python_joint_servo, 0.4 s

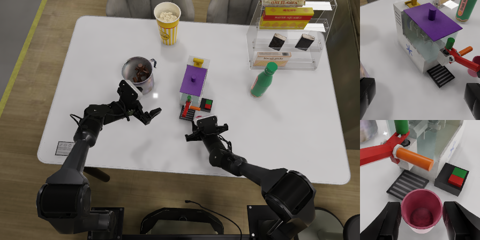R joints 43 106 -50 55 -30 -34, 371 -31 90, 79 28 -55, 33 -94 0, 40. L joints 0 95 -62 -71 45 93, 399 167 201, 58 -62 -53, -73 -69 0, 89. Camera 13 40 978, 38 1 -92, 6 -100 1
right.servo_j([0.755, 1.846, -0.871, 0.956, -0.528, -0.602])
right.gripper.move(0.040)
left.servo_j([-0.004, 1.664, -1.081, -1.235, 0.792, 1.614])
left.gripper.move(0.089)

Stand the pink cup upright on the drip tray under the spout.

right.servo_j([0.764, 1.996, -0.967, 0.842, -0.542, -0.495])
right.gripper.move(0.027)
left.gripper.move(0.090)
